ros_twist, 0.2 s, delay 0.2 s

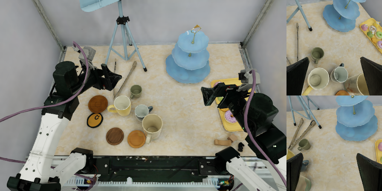R 218 -223 335, 95 27 -17, 22 -93 -28, 90. L 290 165 325, 75 -62 -25, -52 -77 37, 89. Camera -160 12 950, 49 4 -87, 1 -100 -4

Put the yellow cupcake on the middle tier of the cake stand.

right_twist: {linear: {x: 0.004, y: -0.068, z: -0.002}, angular: {x: -0.11, y: 0.01, z: -0.03}}
right_gripper: {position: 0.090}
left_twist: {linear: {x: 0.000, y: 0.000, z: 0.000}, angular: {x: 0.00, y: 0.00, z: 0.00}}
left_gripper: {position: 0.089}
